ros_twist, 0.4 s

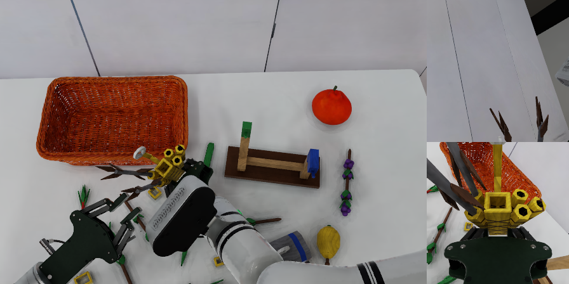R 403 51 155, 74 43 -52, 66 -64 39, 24. L 311 111 235, 62 -74 27, -69 -67 -26, 20. Camera 110 -6 764, 50 -1 -87, -2 -100 0

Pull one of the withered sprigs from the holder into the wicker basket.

right_twist: {linear: {x: -0.001, y: 0.000, z: -0.001}, angular: {x: 0.00, y: 0.00, z: 0.00}}
right_gripper: {position: 0.000}
left_twist: {linear: {x: 0.029, y: -0.032, z: 0.011}, angular: {x: 0.00, y: 0.02, z: -0.02}}
left_gripper: {position: 0.019}
